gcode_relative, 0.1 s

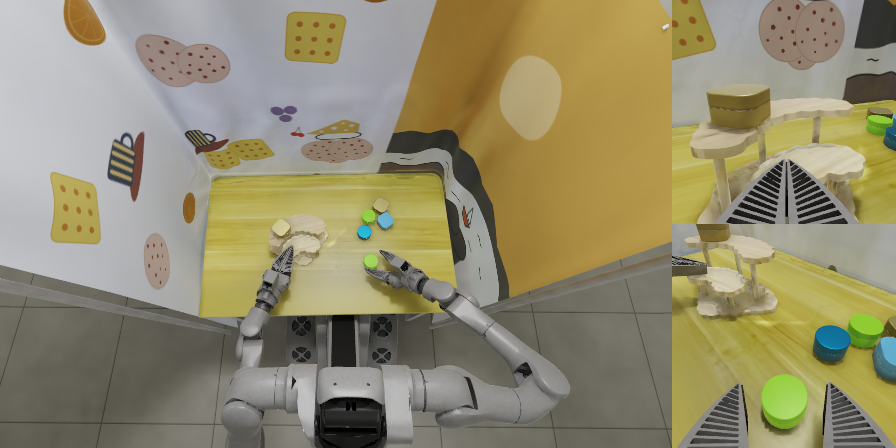R 410 -116 62, 49 59 -65, 77 -64 0, 83. L 449 208 78, 91 -31 -26, -32 -95 0, 0. Camera 71 33 1398, 34 0 -94, 1 -100 0

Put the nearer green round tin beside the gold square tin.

T1 G91 G1 X0.9 Y2.7 Z-7.5 A0.0 B0.0 C0.0 S84.7
